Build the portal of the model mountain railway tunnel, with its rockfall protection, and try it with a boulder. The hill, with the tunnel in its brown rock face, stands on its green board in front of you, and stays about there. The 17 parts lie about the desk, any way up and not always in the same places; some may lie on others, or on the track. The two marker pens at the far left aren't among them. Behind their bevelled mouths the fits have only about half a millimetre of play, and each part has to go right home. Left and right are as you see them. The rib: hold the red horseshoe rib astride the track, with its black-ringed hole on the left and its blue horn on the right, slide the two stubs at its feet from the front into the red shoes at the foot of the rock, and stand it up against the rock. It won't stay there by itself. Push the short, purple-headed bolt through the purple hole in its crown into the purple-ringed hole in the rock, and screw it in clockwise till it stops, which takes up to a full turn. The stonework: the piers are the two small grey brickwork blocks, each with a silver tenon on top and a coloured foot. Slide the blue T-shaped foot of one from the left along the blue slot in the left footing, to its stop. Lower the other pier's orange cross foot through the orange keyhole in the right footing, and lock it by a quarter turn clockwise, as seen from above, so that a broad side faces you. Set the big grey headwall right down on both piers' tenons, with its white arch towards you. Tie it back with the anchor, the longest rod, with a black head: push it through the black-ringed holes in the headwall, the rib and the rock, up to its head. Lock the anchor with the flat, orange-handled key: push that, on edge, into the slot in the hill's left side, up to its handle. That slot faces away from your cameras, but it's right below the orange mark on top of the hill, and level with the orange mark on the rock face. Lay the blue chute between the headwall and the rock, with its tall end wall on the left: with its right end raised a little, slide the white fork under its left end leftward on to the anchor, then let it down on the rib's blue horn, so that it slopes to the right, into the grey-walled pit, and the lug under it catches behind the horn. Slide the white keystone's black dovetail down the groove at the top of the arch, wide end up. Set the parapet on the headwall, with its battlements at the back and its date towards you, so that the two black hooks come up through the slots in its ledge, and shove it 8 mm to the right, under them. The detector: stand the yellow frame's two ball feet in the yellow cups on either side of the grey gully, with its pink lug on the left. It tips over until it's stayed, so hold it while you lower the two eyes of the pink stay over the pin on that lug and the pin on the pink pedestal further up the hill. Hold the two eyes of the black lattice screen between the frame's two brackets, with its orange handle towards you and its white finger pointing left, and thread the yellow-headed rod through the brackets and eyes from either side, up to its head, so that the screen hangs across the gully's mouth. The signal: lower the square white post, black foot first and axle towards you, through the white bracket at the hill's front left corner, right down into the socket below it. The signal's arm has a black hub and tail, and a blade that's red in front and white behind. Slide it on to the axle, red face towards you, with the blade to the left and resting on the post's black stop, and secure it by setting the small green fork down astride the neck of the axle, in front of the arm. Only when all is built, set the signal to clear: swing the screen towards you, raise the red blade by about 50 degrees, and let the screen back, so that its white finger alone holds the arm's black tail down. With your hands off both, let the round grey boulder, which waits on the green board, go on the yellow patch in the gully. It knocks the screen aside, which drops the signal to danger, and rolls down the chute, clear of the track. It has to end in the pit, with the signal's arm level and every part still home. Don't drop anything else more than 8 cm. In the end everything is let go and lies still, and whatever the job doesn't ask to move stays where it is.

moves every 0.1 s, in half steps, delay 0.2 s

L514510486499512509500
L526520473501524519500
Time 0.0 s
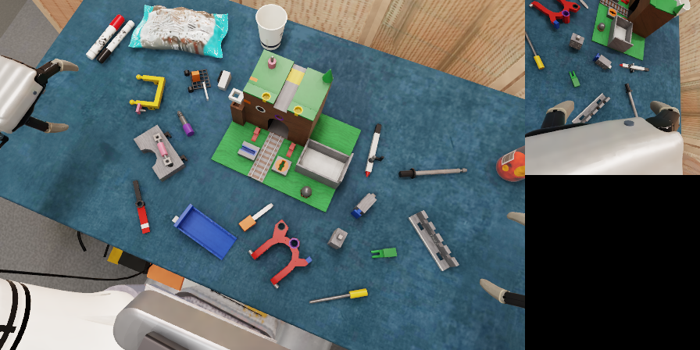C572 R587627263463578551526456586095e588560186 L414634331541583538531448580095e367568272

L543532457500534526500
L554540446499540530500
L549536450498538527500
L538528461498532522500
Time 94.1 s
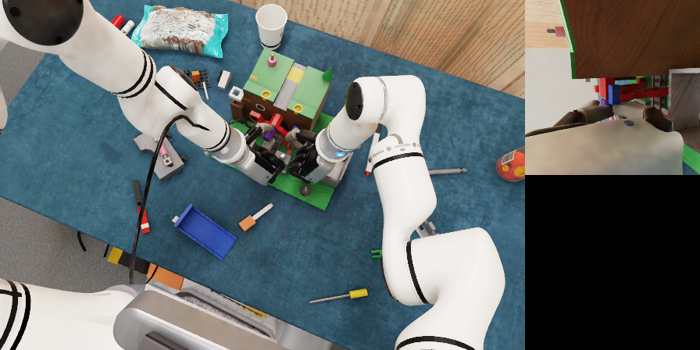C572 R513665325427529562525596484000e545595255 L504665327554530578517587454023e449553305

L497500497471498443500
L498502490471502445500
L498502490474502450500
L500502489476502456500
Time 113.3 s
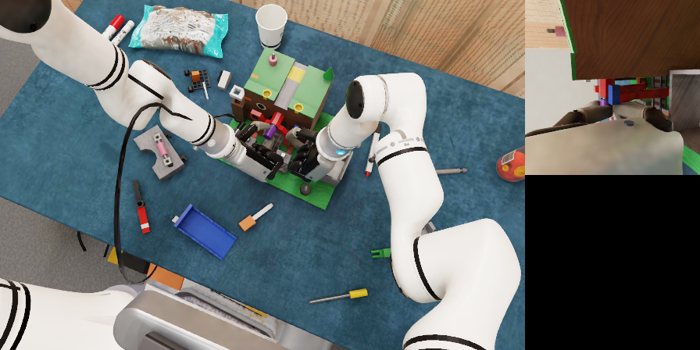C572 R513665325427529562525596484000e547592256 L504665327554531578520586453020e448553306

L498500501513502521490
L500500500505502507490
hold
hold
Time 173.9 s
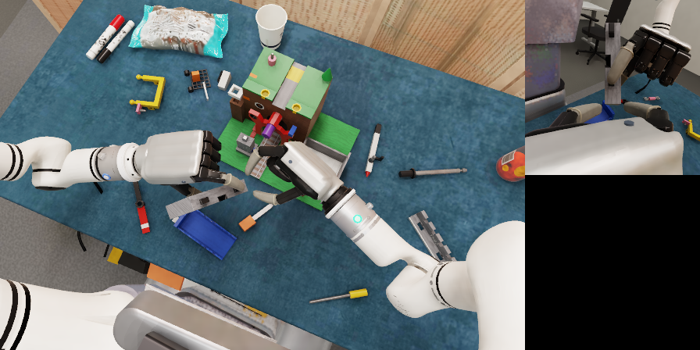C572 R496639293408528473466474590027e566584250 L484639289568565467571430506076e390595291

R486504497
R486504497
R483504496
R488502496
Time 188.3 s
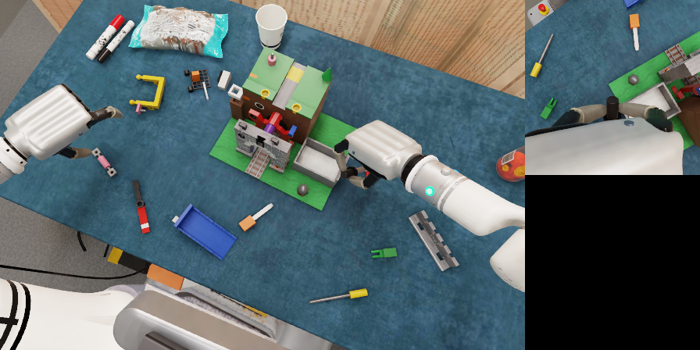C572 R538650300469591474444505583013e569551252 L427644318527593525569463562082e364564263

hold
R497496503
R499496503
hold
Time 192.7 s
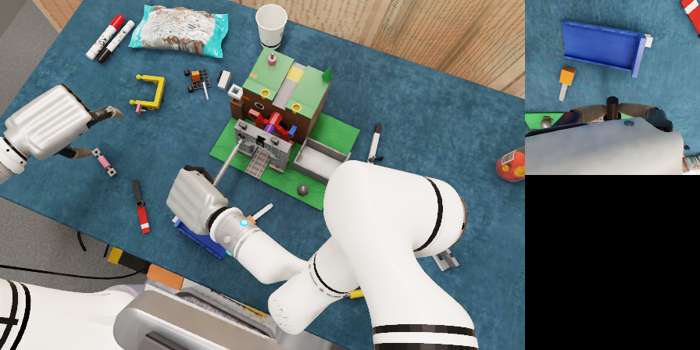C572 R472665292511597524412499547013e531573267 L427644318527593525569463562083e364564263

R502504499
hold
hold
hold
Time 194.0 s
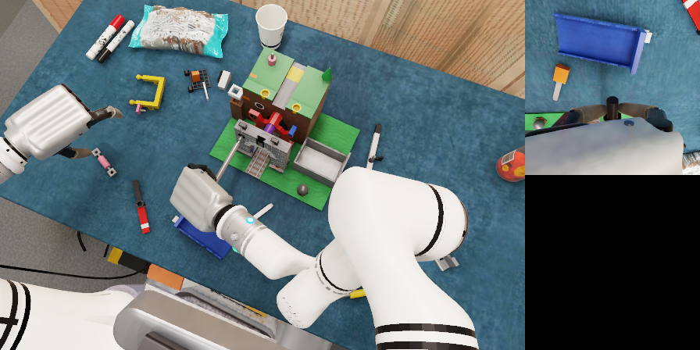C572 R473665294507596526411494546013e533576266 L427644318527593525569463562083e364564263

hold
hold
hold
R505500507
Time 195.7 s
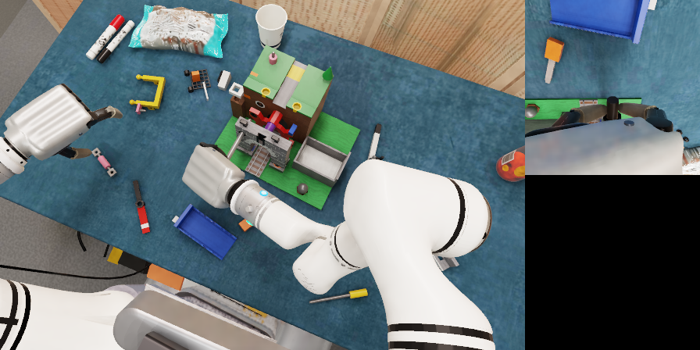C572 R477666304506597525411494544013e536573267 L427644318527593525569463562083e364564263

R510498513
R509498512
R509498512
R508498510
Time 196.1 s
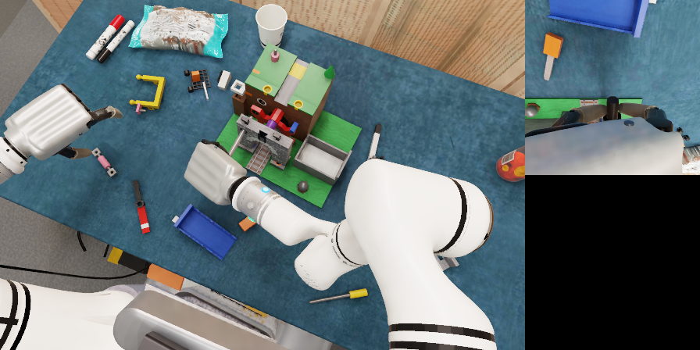C572 R478666305506596525410494544013e536572267 L427644318527593525569463562083e364564263

R508498510
R508498510
R507498508
R504498505
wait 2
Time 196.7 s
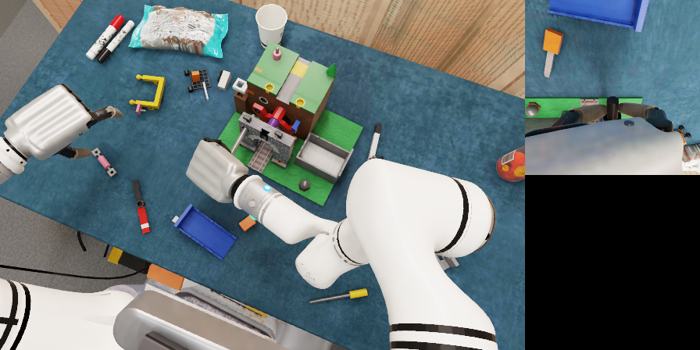C572 R479665306507596526411494545013e536572267 L427644318527593525569463562083e364564263

hold
hold
L527504502488498492460
L553508503476496484460
L585514503467494477468
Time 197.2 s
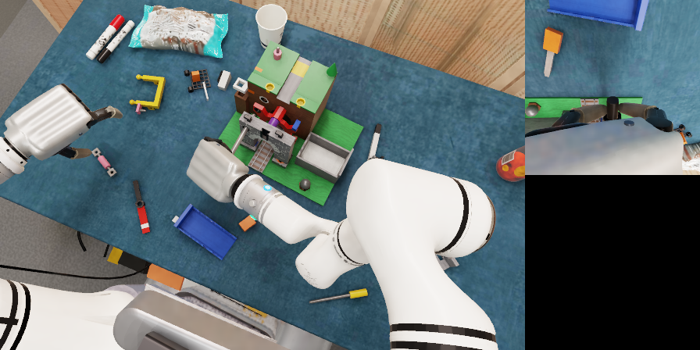C572 R479665306507596526411494545013e536572267 L428644318529593522568464564068e364565265

L604518502461492473489
L607534503457492472500
L597550506454494471500
L582574512452494472500
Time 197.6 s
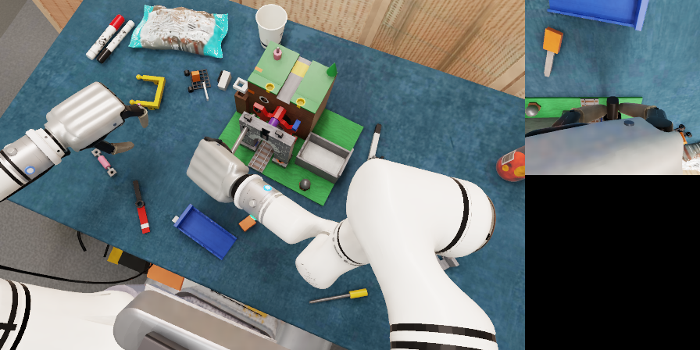C572 R479665306507596526411494545013e536572267 L447648319545589500558471576035e367571271

L570590519454494475500
L570592524458496480500
L576588528461498483500
L588564532471500488500
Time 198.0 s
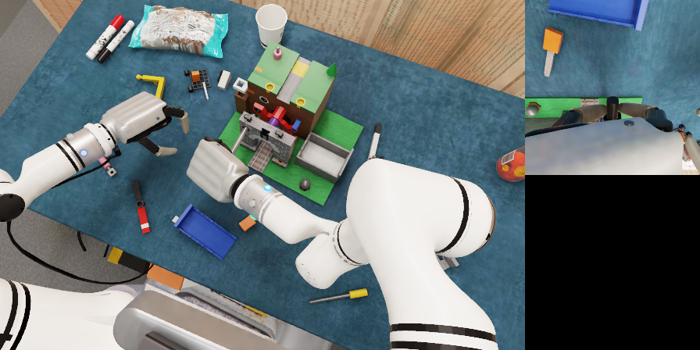C572 R479665306507596526411494545012e536572267 L462665323562574474550489586035e377585281

L595542533479500491500
L587516530489500494500
L571506526495500498500
L563500522
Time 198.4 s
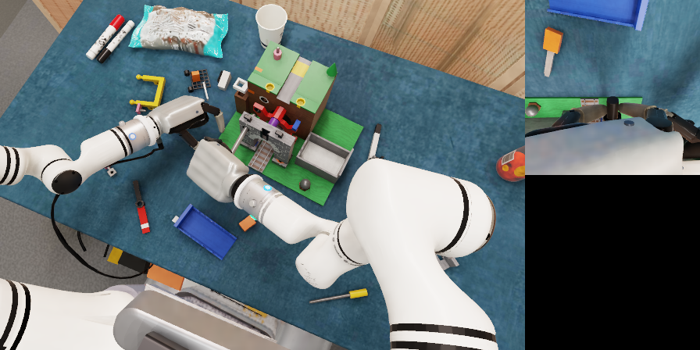C572 R479665306507596526411494545012e536572267 L479675330566565463549499587035e390594290

L559500524
L535500512
L512500502
L502504499
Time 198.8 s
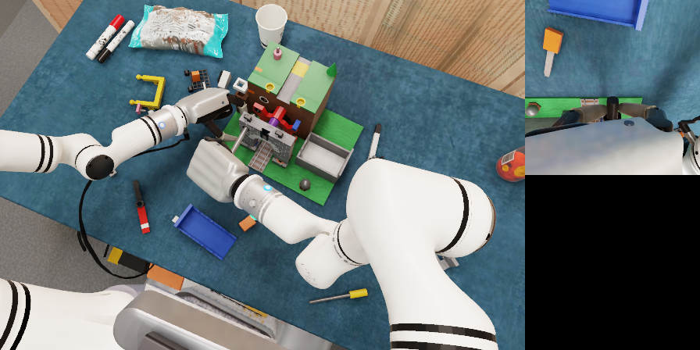C572 R479665306507596526411494545012e536572267 L489674334567564463549500587035e396597293

hold
hold
hold
hold
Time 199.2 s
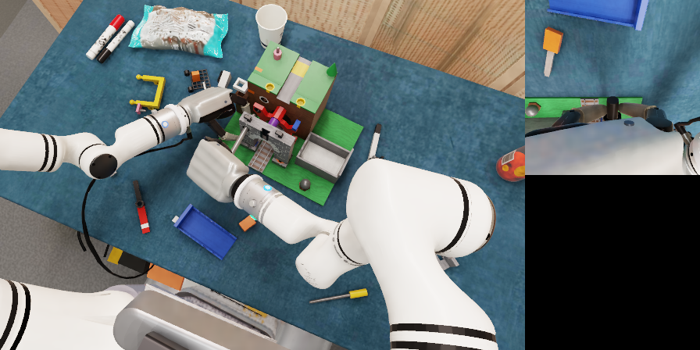C572 R479665306507596526411494545012e536572267 L489675334567564463549500587035e398598293

R497500499 L502510499
R497500499500502500492 L503520497
R495500498 L505520496
R495500498500504500492 L507516495
R495500498 L506514498
R494500496 L505512496
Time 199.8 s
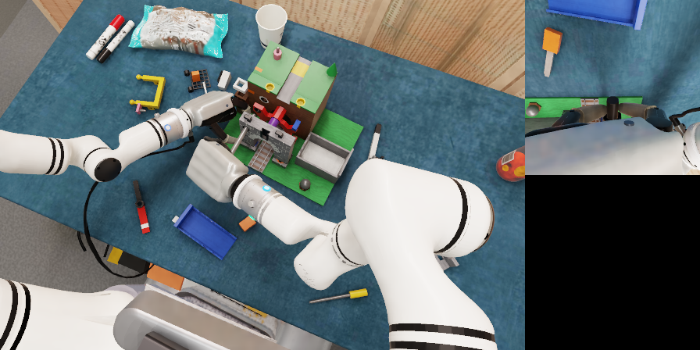C572 R479665306508596527412495547012e536572267 L490679334567564463548500588035e399600293

R495502493 L504512499
R493502494 L504512499
R493502494 L504510499
R493500494 L504504499
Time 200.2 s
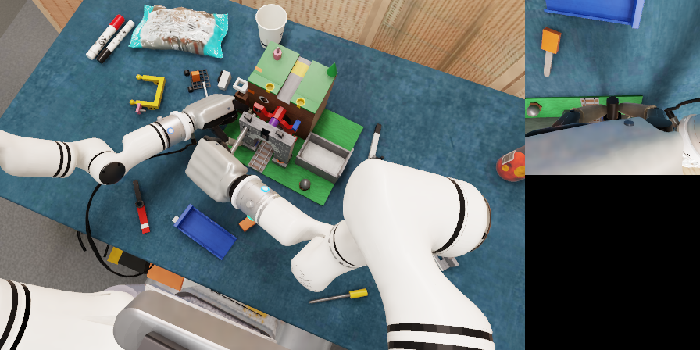C572 R479665306509596527412495548012e535573267 L490681333567564463548500588035e401602292

R495500493
R495502493
R493502494
R493502494
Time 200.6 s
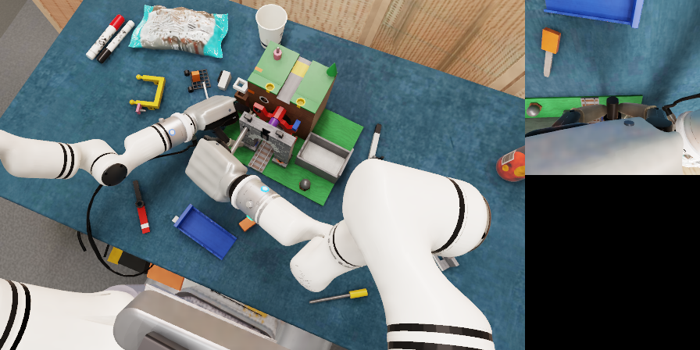C572 R479665306509596527412495548013e535573267 L491682333567564463549500587035e402603292

R495500493
R496500495
R497500497
hold
hold
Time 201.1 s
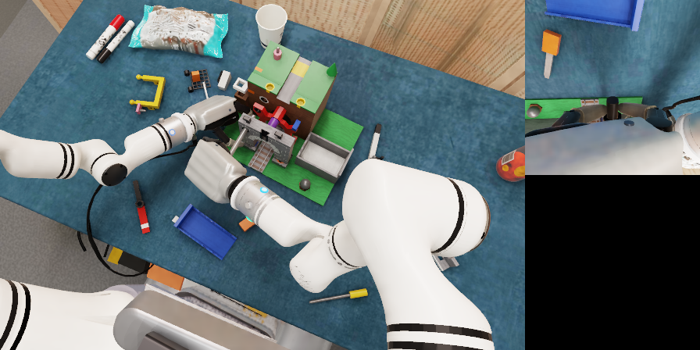C572 R478665306508596526412495547013e535573267 L491682333567564463549500587035e402603292

L500500500500500500467
L500500500500500500467
L500500500500500500484
L500500500500500500484
L500500500500500500484
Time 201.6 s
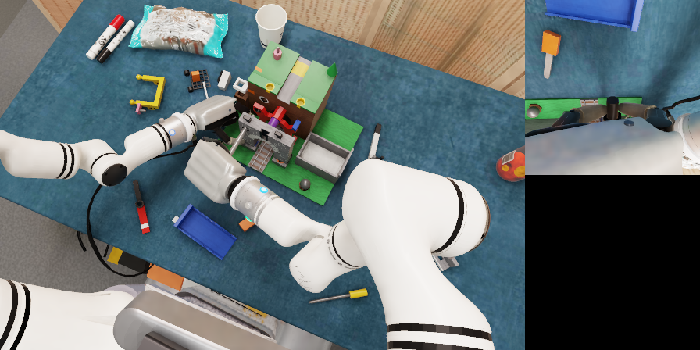C572 R478665306508596526412495547013e535573267 L491682333567564463549500587021e402603292

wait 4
R501500504
R506500509
R507500512
R510500515
R510500513
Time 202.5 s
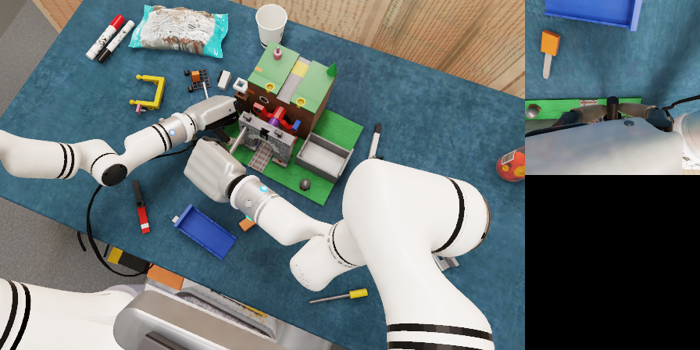C572 R478665306508596526412494547013e535572267 L491682333567564463549500587021e402603292

R511498511
R511498511
R510498509
R510498509
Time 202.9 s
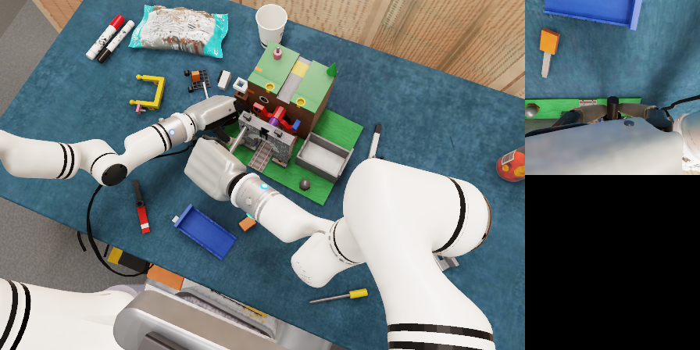C572 R478665307508596526412495546013e535572267 L491682333567564463549500587021e402603292

R508498510
R508498510
R507498508
R507498508
R505500507
R505500507
R505500507
R504500505
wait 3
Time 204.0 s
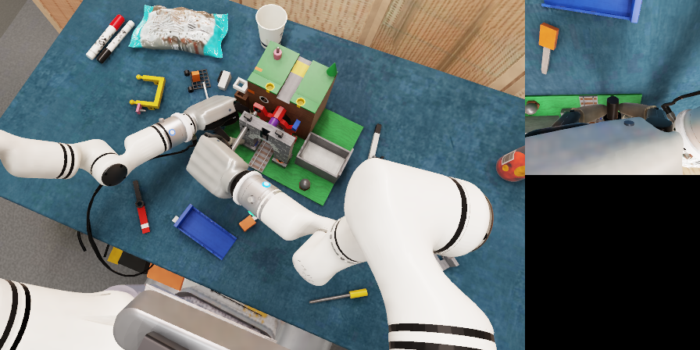C572 R479665308508596527412494547013e536572267 L491682333567564463549500587021e402603292

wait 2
R499502496
R499502496
R501502502
R503502507
R504502505
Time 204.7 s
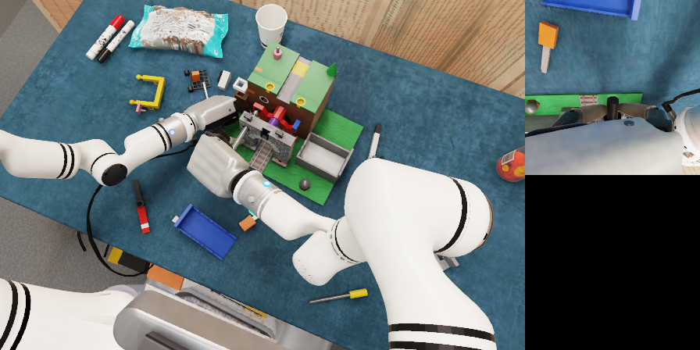C572 R479665308508596527412494547013e536572267 L491682333567564463549500587021e402603292

R505502507
R506502509
R506502510
R502500506
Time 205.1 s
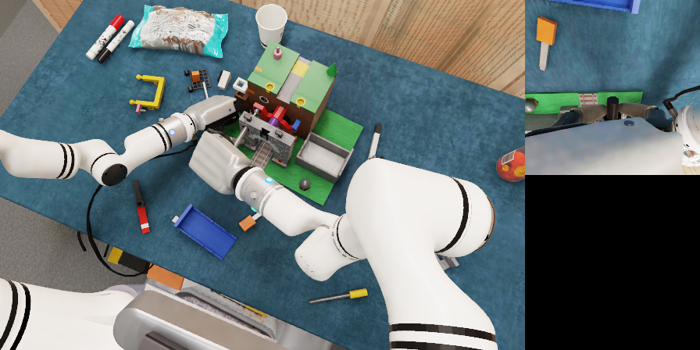C572 R480665310508596527412494547013e536572267 L491682333567564463549500587021e402603292

R500500500
hold
hold
R502500506
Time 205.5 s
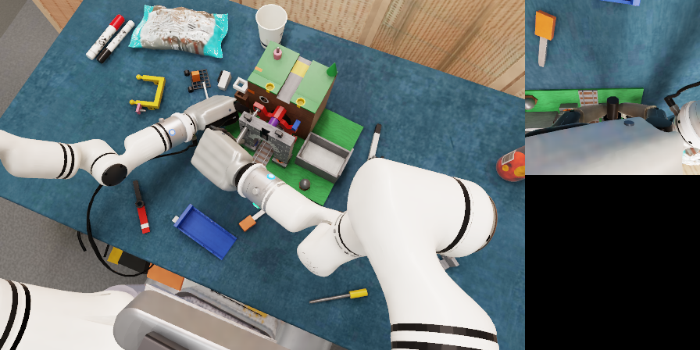C572 R481665311508596527412494547013e536572267 L491682333567564463549500587021e402603292

R508500514
R511502517
R508502514
R506500510
R507500512
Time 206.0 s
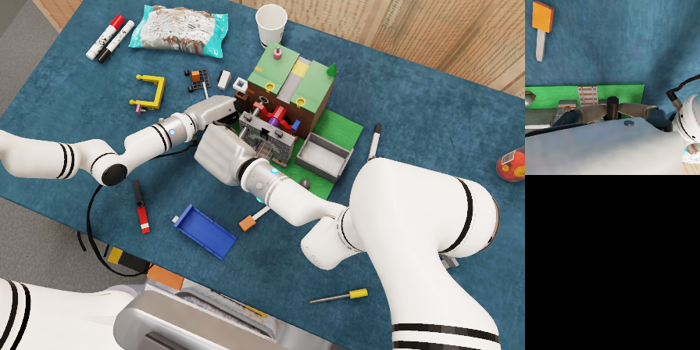C572 R482665314508596526412494547013e537572267 L491682333567564463549500587021e402603292

R511500517
R513500521
R514500518
R513500516503504497492
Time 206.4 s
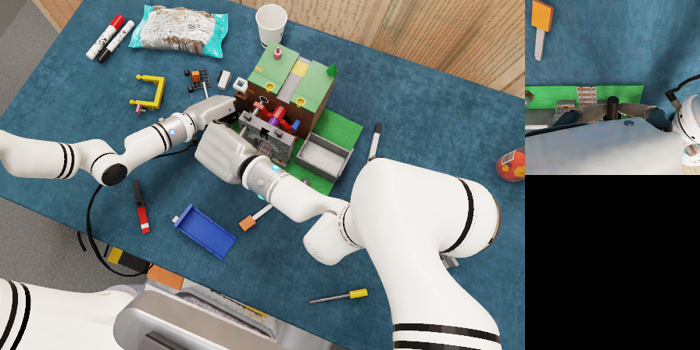C572 R482665314506597525411494546013e537572267 L490682334567564463548500588021e402603292

R515500516503504497492
R515500516
R513500516
R512500514
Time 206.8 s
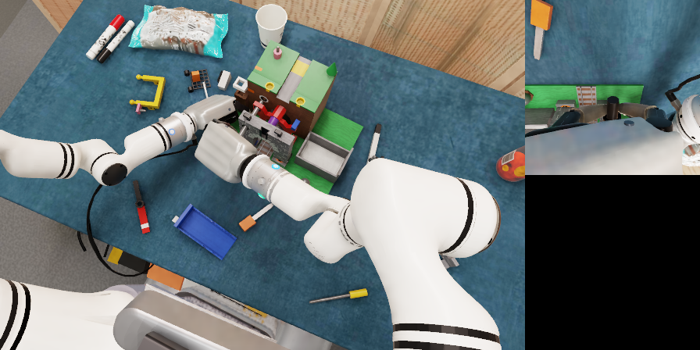C572 R482665315507596525411494546013e537572267 L490682334567564463548500588021e402603292

R514500514
R515500516
R515500516
R514500514
R514500514
R515500516
R515500516
R511500511501506497492
R507500506501506497492
R503500501
R499500498
R499500498
hold
